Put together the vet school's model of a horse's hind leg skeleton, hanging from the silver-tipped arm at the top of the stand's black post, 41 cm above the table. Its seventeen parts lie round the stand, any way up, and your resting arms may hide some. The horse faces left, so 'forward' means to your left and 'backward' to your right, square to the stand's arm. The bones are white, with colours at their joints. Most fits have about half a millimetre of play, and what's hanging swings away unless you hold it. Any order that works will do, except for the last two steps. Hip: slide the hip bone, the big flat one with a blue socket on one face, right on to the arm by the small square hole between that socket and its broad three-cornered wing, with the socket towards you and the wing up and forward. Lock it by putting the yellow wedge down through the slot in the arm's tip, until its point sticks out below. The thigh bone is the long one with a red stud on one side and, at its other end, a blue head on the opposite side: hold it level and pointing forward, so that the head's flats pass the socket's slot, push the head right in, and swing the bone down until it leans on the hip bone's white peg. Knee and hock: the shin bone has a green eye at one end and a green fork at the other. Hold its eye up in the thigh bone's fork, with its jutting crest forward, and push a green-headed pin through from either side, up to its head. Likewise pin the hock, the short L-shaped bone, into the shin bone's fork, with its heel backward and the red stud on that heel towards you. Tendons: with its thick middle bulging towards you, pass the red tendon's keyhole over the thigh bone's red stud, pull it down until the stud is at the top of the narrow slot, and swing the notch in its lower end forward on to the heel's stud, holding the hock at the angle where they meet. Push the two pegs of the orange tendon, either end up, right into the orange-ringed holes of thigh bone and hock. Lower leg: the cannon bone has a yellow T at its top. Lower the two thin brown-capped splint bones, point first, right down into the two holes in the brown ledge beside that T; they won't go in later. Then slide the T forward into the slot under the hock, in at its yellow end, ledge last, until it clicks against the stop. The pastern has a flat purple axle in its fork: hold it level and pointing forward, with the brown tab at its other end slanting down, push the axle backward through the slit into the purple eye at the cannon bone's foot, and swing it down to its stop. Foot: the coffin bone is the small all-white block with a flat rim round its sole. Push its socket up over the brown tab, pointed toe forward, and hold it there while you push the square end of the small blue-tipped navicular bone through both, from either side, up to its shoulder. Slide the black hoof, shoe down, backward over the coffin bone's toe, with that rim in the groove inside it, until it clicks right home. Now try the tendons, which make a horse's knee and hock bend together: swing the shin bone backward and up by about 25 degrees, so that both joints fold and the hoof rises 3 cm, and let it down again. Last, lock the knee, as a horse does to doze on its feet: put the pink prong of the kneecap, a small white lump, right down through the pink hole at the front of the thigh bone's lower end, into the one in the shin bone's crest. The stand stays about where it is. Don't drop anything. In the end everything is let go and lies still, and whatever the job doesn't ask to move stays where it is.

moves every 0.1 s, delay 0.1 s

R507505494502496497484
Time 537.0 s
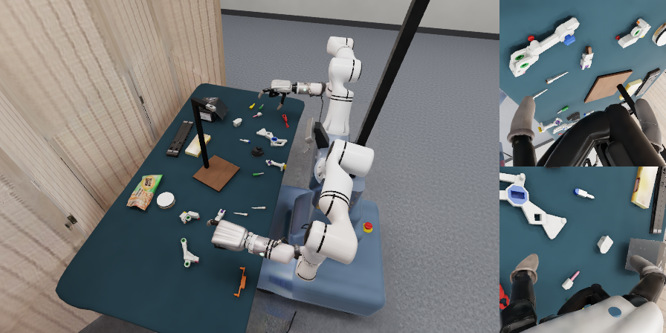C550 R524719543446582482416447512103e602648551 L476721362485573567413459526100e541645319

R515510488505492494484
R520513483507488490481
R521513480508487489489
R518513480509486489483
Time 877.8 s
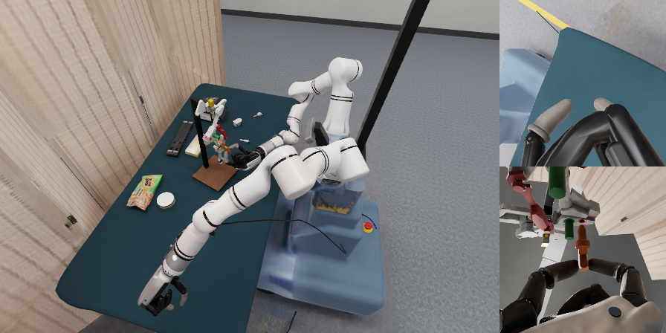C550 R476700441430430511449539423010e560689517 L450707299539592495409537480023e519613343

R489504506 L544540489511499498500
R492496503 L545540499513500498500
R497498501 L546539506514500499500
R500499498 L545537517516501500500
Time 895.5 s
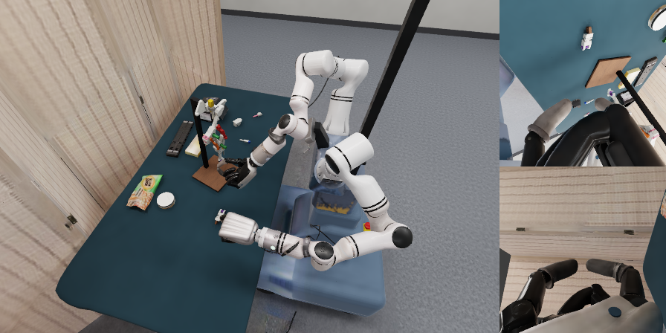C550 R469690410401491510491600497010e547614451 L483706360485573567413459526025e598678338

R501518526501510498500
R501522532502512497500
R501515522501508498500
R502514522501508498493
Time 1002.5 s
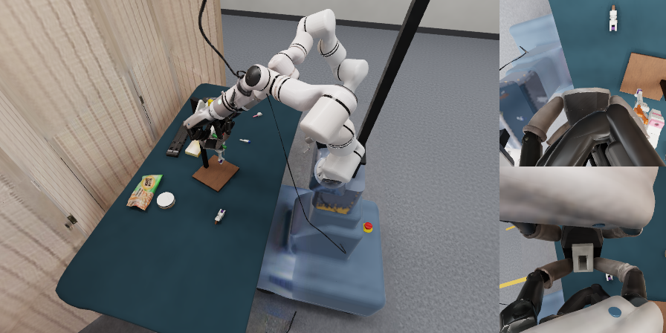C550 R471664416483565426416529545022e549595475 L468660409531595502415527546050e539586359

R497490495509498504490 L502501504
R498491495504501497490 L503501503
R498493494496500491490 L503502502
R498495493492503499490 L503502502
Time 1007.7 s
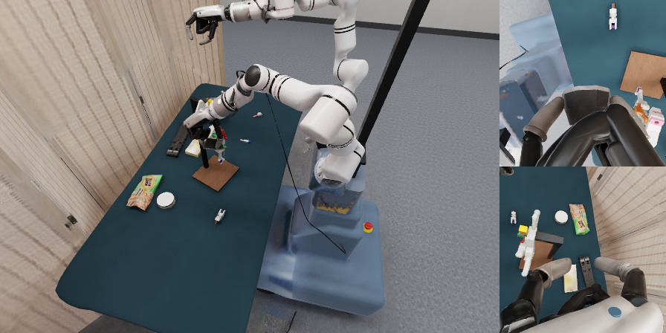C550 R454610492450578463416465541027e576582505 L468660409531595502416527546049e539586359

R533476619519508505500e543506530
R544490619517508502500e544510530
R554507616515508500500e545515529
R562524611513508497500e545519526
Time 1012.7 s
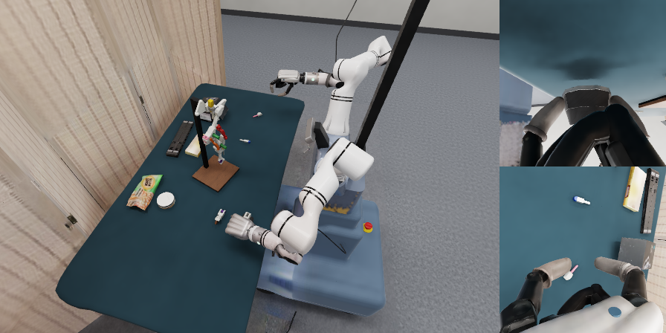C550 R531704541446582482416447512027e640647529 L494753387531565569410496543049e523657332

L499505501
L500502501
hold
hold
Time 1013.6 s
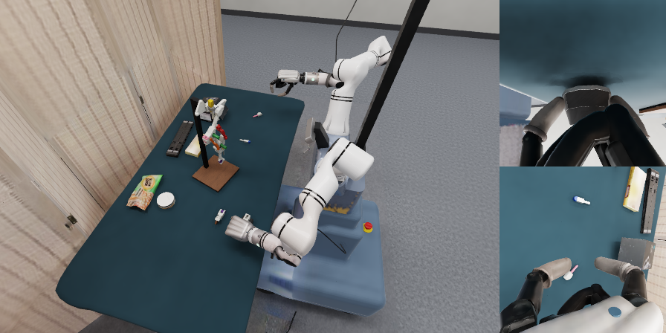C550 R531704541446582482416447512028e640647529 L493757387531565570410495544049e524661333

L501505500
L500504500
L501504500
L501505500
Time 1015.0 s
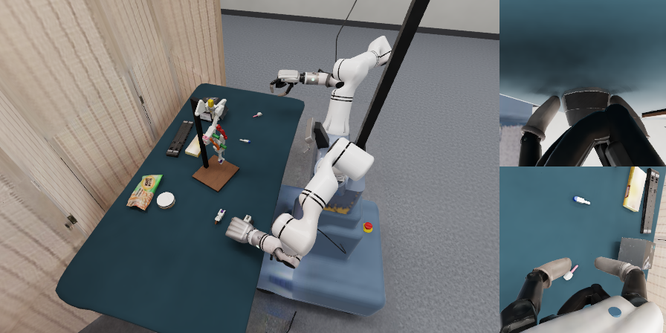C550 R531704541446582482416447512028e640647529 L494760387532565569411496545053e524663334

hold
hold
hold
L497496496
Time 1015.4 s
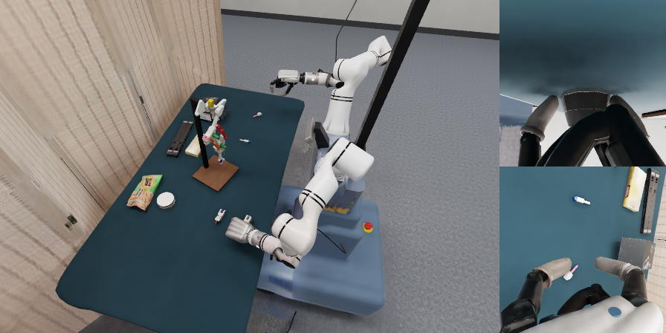C550 R531704541446582482416447512028e640647529 L494760388532565569411496545054e524663334

L496492492
L492485483
L490479478
L492486484
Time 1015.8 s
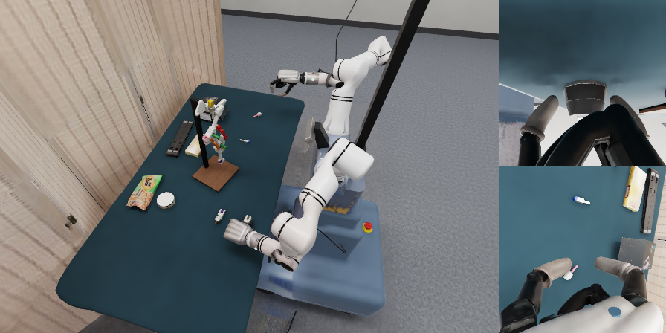C550 R531704541446582482416447512028e640647529 L492756383532564570410497544054e524660333

L498495495
L502500501
hold
hold
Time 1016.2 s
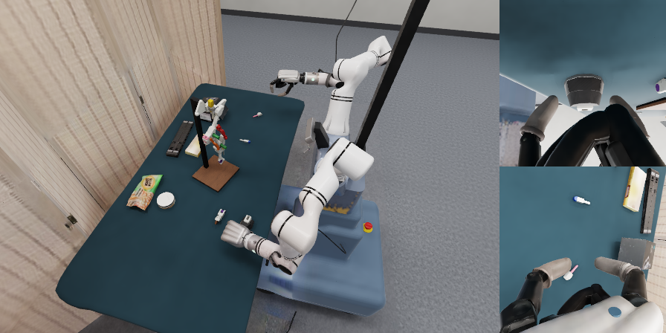C550 R531704541446582482416447512028e640647529 L490753380532565569411496545054e523656332

hold
L489492501497499501490
L477485501494499503490
L463478506491498504484
L459477511489498504487
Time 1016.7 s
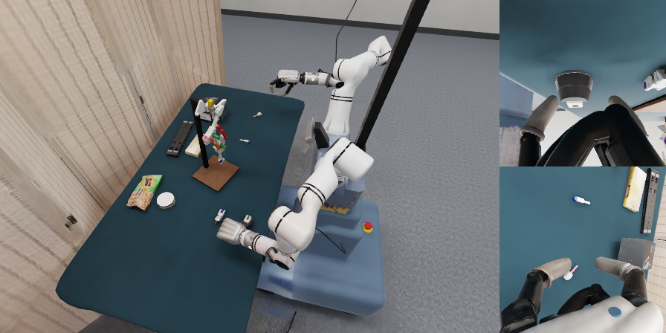C550 R531704541446582482416447512028e640647529 L484750381529570565410497544048e520651333

L457480520488497505500
L457486525488497505500e483482520
L465496526490497503500e484494521
L469502522492498503500
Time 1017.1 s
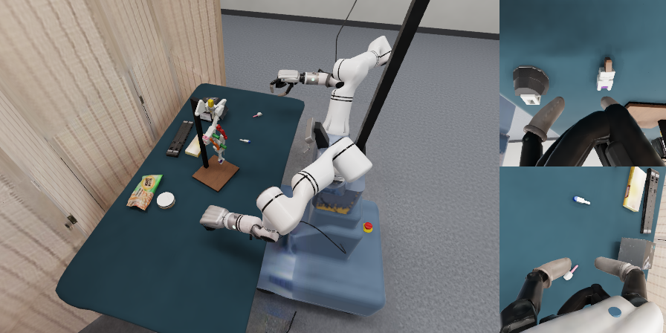C550 R531704541446582482416447512028e640647529 L467744387522583551409498542037e513642340

L486512515496499501500
L496517509
L502518504
L501516501
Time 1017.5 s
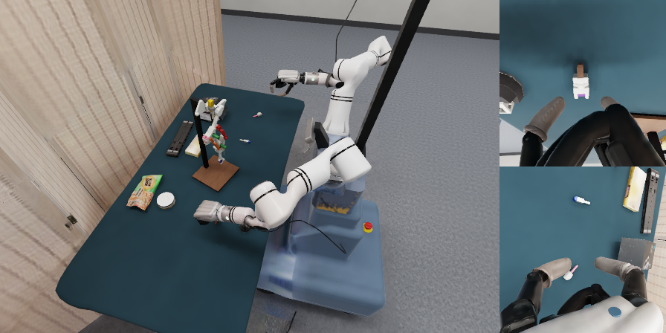C550 R531704541446582482416447512028e640647529 L462748393519586547409498541037e509646346

L501511501
L501508500
L500504500
hold
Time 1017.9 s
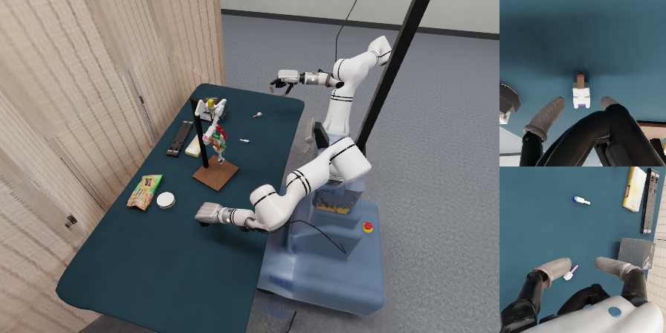C550 R531704541446582482416447512028e640647529 L462752393520586547409499541037e509650347

hold
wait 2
L502512504
L503523508
L506523510
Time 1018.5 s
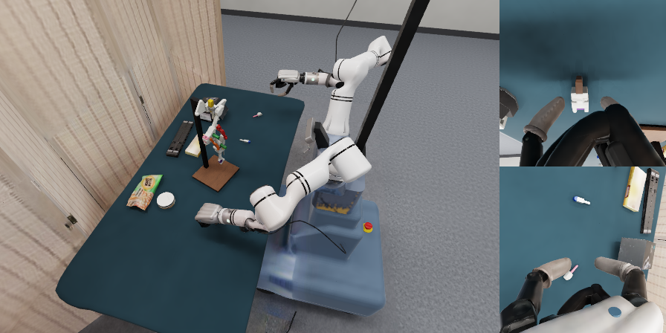C550 R531704541446582482416447512028e640647529 L462755394519586547409498540037e510652347

L505516508
L502508504501500500465
L500503502501500500465
L499500500500500500487
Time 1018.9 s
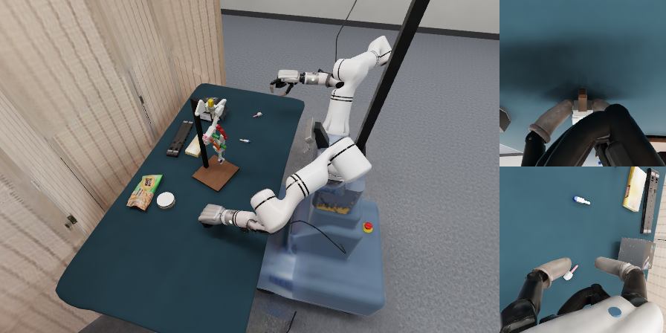C550 R531704541446582482416447512028e640647529 L464761397519586547409498541019e510659349

L500500500500500500487
L500500500500500500487
L500494500
L500488500
L499471501
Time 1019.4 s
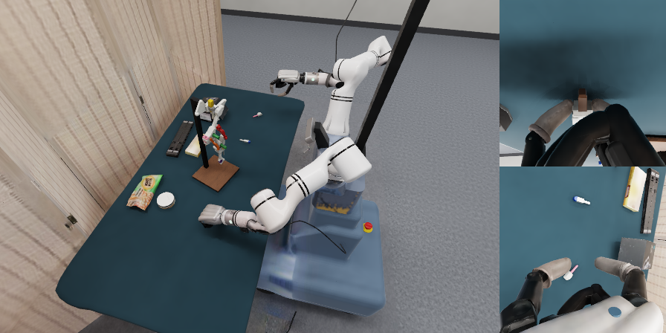C550 R531704541446582482416447512028e640647529 L464760396520586547409499541018e510657349

L499457501
L496469501
L497488500
hold
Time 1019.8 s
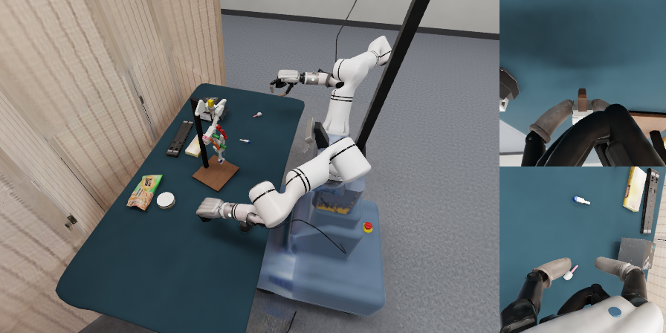C550 R531704541446582482416447512028e640646529 L464748397519586547409498540018e509647347

hold
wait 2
R498486491502496501500 L505486503502504497490
R495472482504493501500 L509472506503508493490
R493458474505490502500 L511459506503512492490
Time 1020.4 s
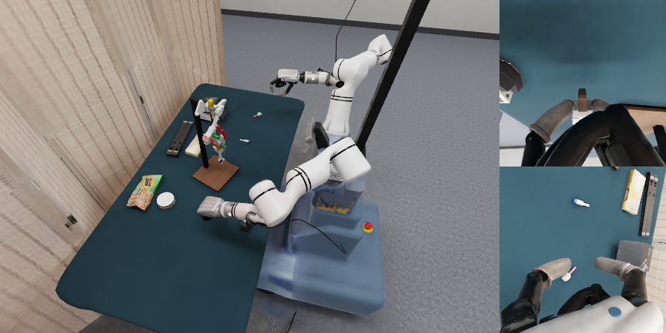C550 R531701539446582481416447508028e640643529 L466745398524584549410501543018e510642346

R494454471505489502500 L514452508503514491490
R493451469506488503500 L515451507502515490490
R493451469506487502500 L515451506502516491490
R493451468506487502500 L513452504502516492490
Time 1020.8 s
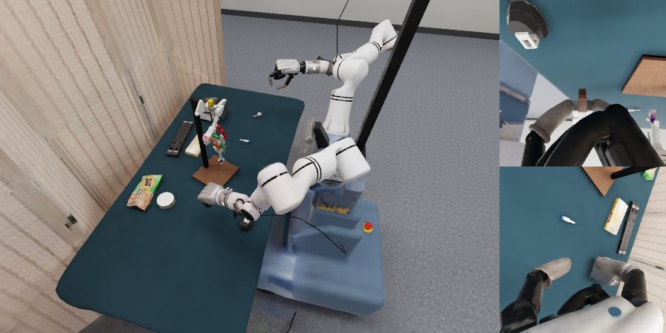C550 R527682526447582478418444490028e638629529 L473726403546574550420511559018e514622344

R492452467507487502500 L513452503501517493490
R492453466506486503500 L515452505501518493490
R492454465506486503500 L515452507502518493490
R491455463507485503505 L516452508503517492490
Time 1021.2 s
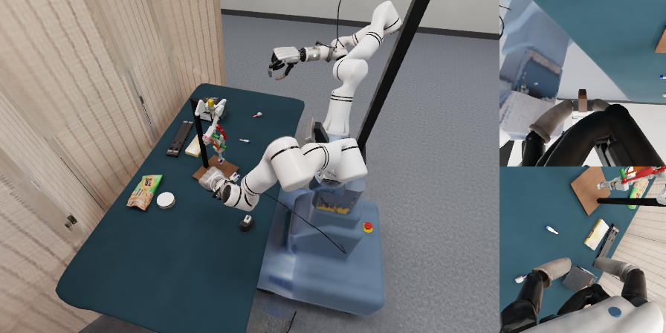C550 R524662513448582475424443469028e632611527 L479706405566563542435517574018e518609349

R490457461507485503505 L516452508504517491490e502490510
R490459459508484503500 L517452508504516491490e499496507
R490461457508483503500 L516453508504516491490
R489466457509483504500 L515458508504514492490
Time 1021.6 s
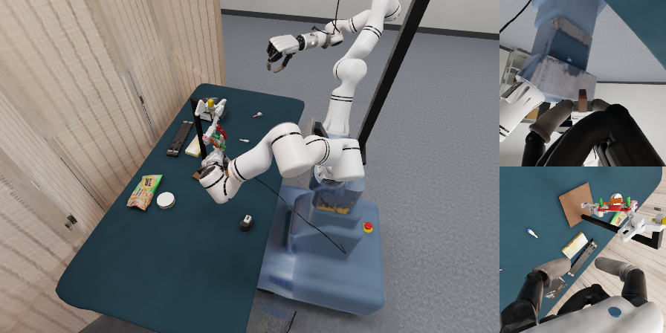C550 R520645496451582471436444448028e624598522 L486686409582549530455520587018e518604354

R488471457509483504500 L514465507503512493490
R488478455509482504500 L508482504501507496490
R488482454509481504500 L502495501500503499490
R489489453508481503505
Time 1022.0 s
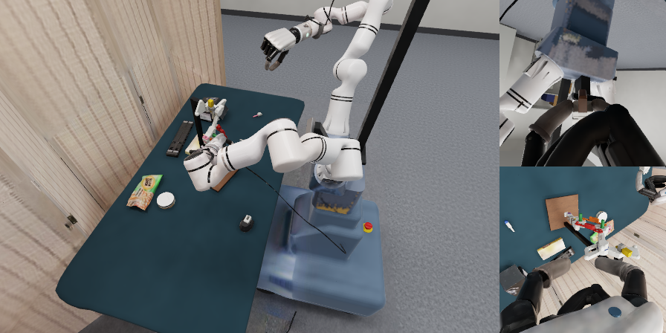C550 R516634478454583470455449427028e615593522 L490675411588542521469520593018e517605357

R489494452508482503505
R489502452508481503500
R489506452508481504500
R490514453507482502500
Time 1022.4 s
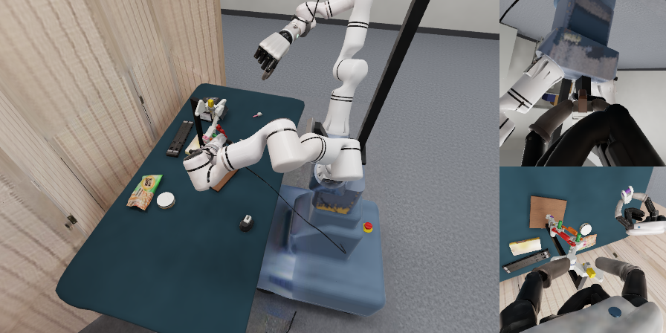C550 R511633460457585469478457413030e597586519 L490675411589542520469520593018e516605357

R491518452507482502500
R490523453508481502500
R490526453508481503500
R490530454508482503500
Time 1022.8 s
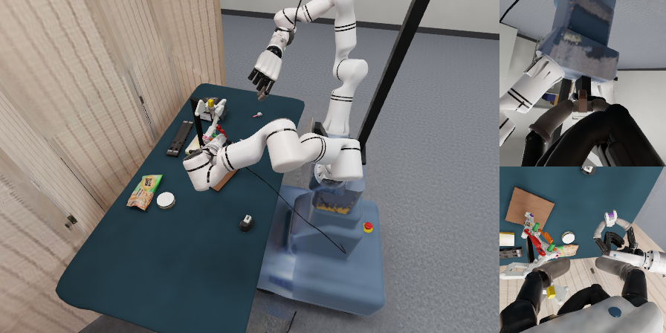C550 R506640441461587468504467406030e574583507 L490675411589542520469520593018e516605357

R490532453507482502500
R492527463506486502500
R494522472505489501500
R496513482503493501500
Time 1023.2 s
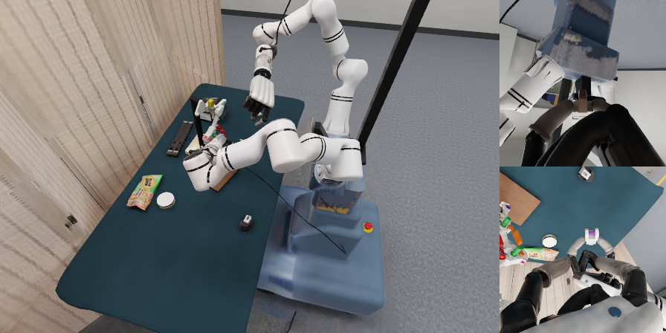C550 R502651424465588469526477406030e557588495 L490675411589542520469520593018e516605357

R499509488502495501500
R499504495
R500501498
hold
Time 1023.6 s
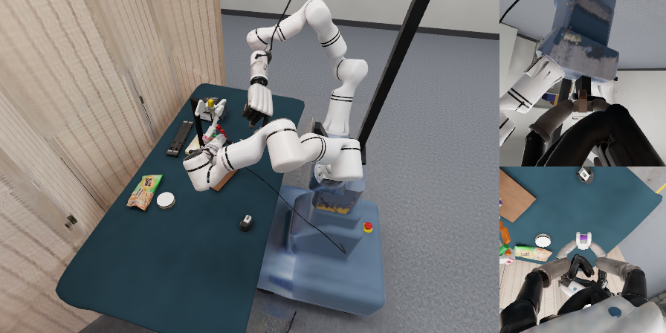C550 R501654420466589469531480407030e552591491 L490675411589542520469520593018e516605357

hold
R496511496
R492522491
R490527491
R491522492
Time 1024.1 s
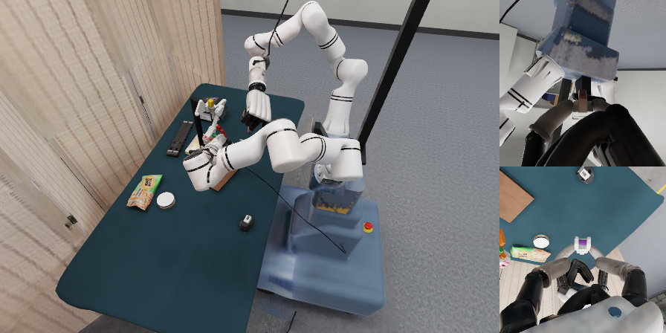C550 R500660418466589469532480407030e549593489 L490675411589542520469520593018e516605357

R493517494
R494514496
R494511496
R495510497
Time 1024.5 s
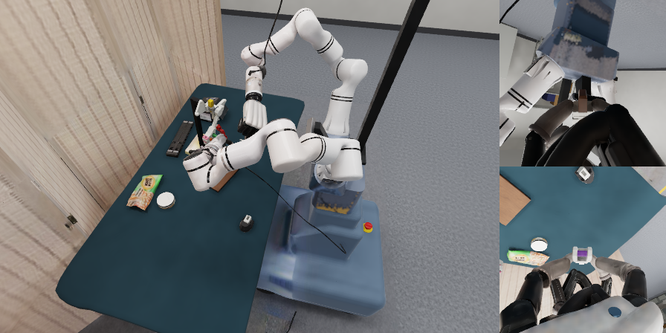C550 R497667415466589469532480407030e545598487 L490675411589542520469520593019e516605357

R496508497
R496506498
R496505498
R496506498
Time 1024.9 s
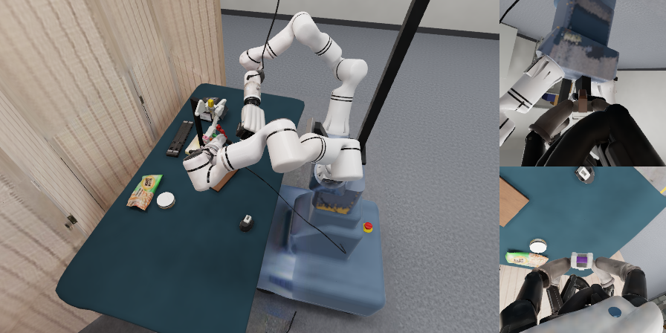C550 R496670414466589469532480407030e542600486 L490675411589542520469520593019e516605357

R496507498
R497505499
R498502500499501500466
R499500500499501500466
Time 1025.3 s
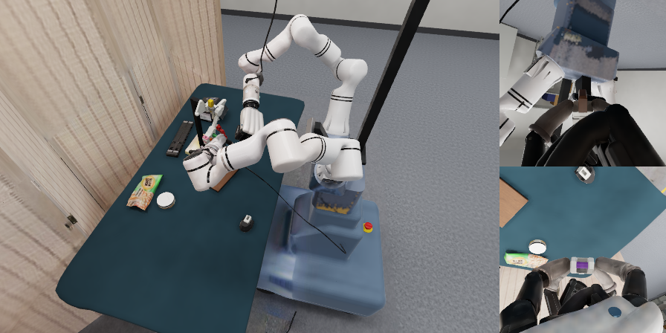C550 R495672414466589469532480407026e541602486 L490675411589542520469520593019e516605357

R499500500500501500483
R499499500500501500483
R499499500500501500483
hold
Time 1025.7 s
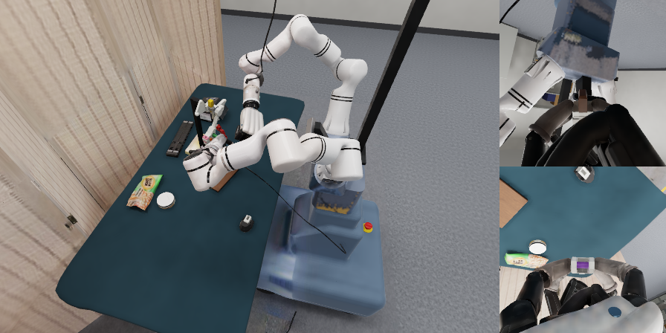C550 R495672414466589469531479407023e541602486 L490675411589541520469521593019e516605357

hold
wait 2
L500500501500500500520
L500500501500500500520
L500500500500500500515
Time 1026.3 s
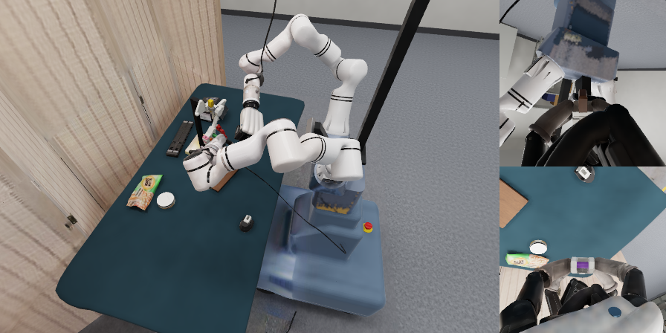C550 R495672414466589469530479407023e541601486 L490675411589542520469521593022e516605357

hold
hold
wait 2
L495497499
L490495498
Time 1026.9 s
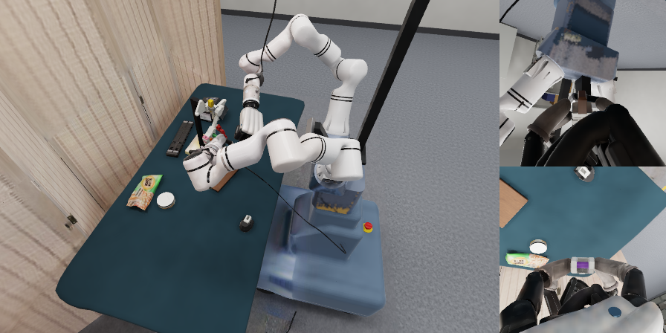C550 R495672413466589469530479407023e541601486 L489675411589541520469521593027e516605357

L485494497
L486494496
L487495497
L493498498
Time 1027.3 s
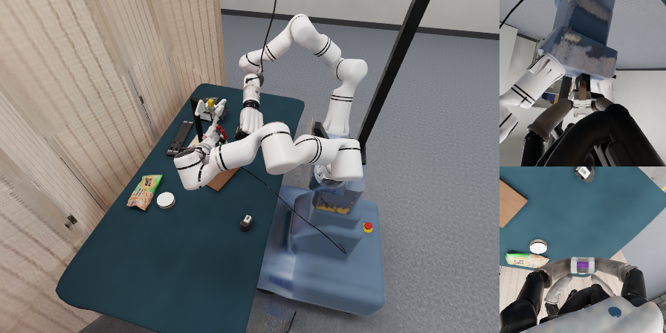C550 R495672413466589469530479407023e541601486 L484672410589542520469521593027e513609359

L494498499
L494497498
L493497499
L494498499
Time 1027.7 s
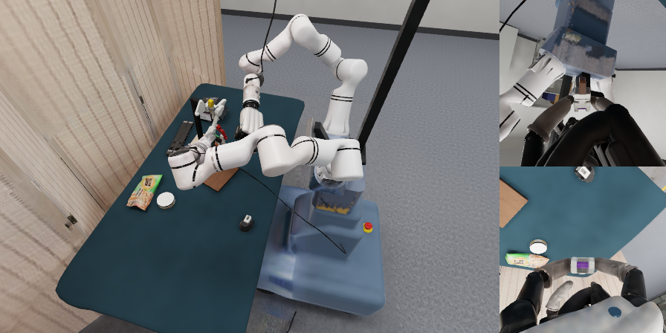C550 R495672413466589469530479407023e541601486 L481671409589542520469521593027e511611359

L494498499
L494498498
L495498499
L498499500
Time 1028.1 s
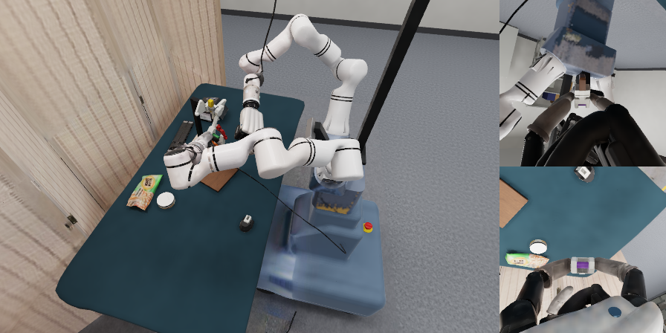C550 R495672413466589469530479407023e541601486 L479670409589542520469521593027e509614360

hold
hold
hold
L502515495501496502508
L504529489500492504508
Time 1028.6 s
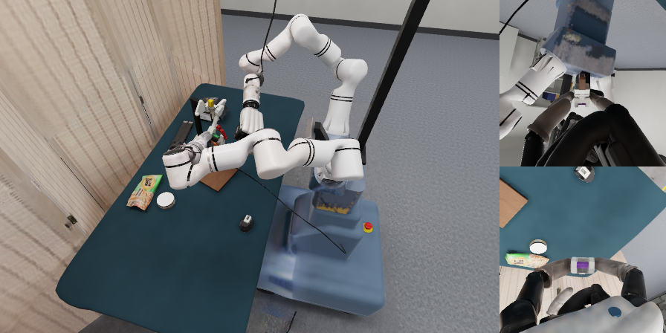C550 R495672413466589469530479407023e541601486 L479671409588542521469520593028e510614359

L506541483499486504511
L506546481500484505508
L507550479499483505511
L507549480499483505509
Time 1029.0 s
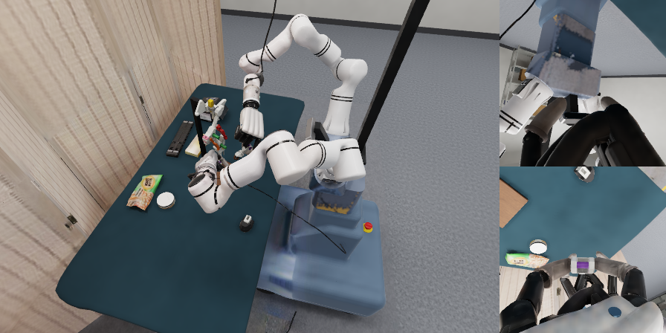C550 R495672413466589469530479407023e541601486 L481688403580549534453516587037e517609351

L507549481500484505511
L508550481500484504509e512521467
L508551481501483503511e514528464
L509551480501483504509
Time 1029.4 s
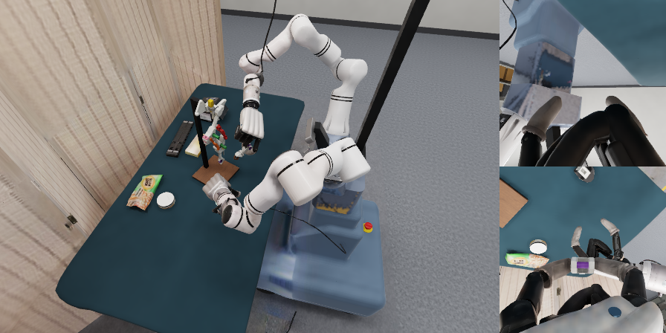C550 R495672413466589469530479407023e541601486 L484708395566557549435511575047e522614340

L510552481501483504511
L510551482501483503509
L510551482501483503506
L511551483502483504500e532558473
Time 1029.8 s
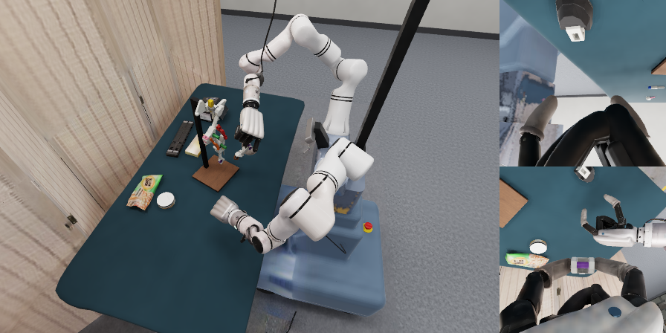C550 R495672413466589469530479407023e541601486 L487729387549563561420505560056e528631327

L510545486502485503500e533555479
L508540486501487503500
L505532495501493502500
L505527503502497500500
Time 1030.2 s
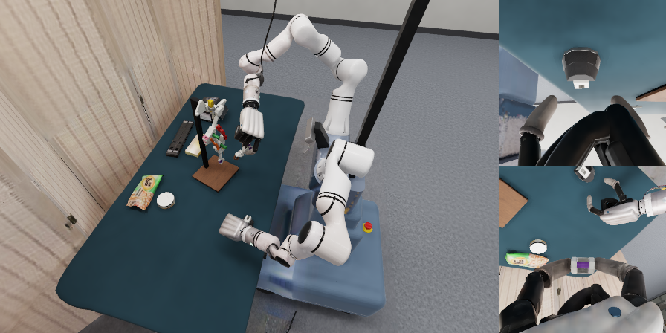C550 R495672413466589469530479407023e541601486 L490746382533565568410499544057e539650320

L502519506
L503514504
L501506502
L501502501
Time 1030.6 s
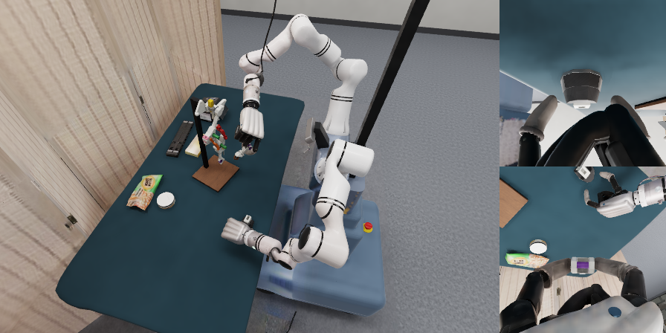C550 R495672413466589469530479407023e541601486 L491753383532564570410498543057e540658322

hold
hold
L504511505
L507521511
L508519514
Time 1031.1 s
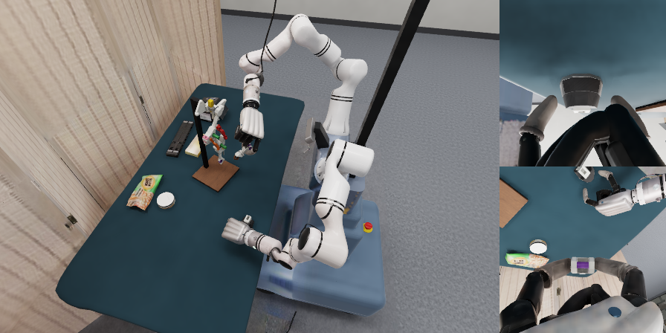C550 R495672413466589469530479407023e541601486 L491756385532564569410498543057e540660322

L506513512
L503506506500500499460
L501503501499500499460
L500501499499500500460
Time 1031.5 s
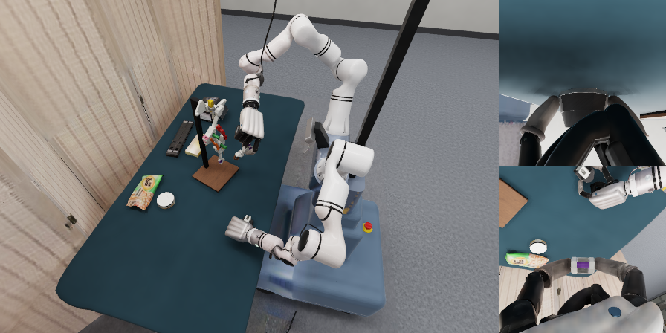C550 R495672413466589469530479407023e541601486 L493760389533564570410499543050e541665324

L500501499500500500460
L500501499500500500460
L500495499
L500489500
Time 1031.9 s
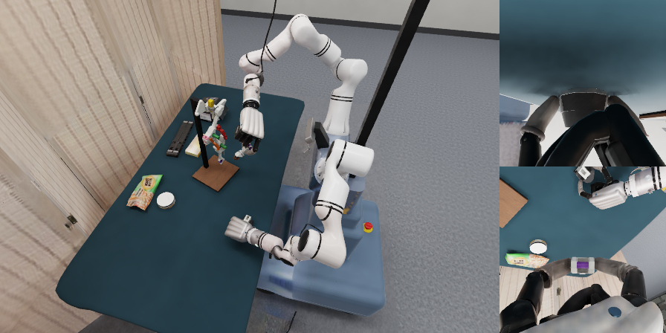C550 R495672413466589469530479407023e541601486 L493760388533564569410499544050e541664323

L500471500
L499458500
L498471498
L499490498e508493495
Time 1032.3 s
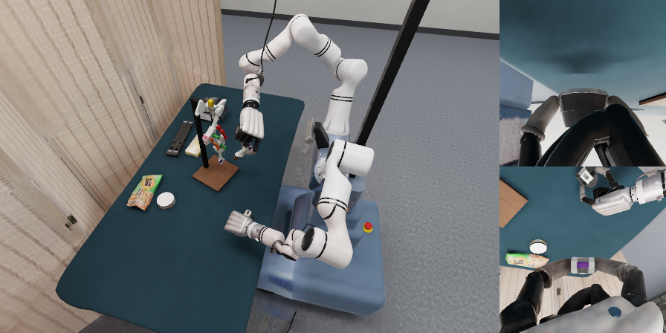C550 R495672413466589469530479407023e541601486 L493749389533564569410499544050e542656320

Le507501498
hold
hold
hold
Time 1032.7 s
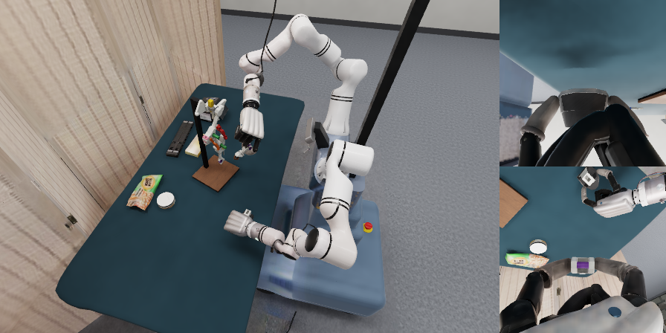C550 R495672413466589469530479407023e542601485 L493748388533565569410499544050e543654320

R501491496503501496490 L499486503501505499490
R502482493506502492490 L498474506502511499490
R500476488509502491490 L496466506501517500490
R500479487511502490490 L496464506500519500490
R501489485512502490490 L494467505500520501490
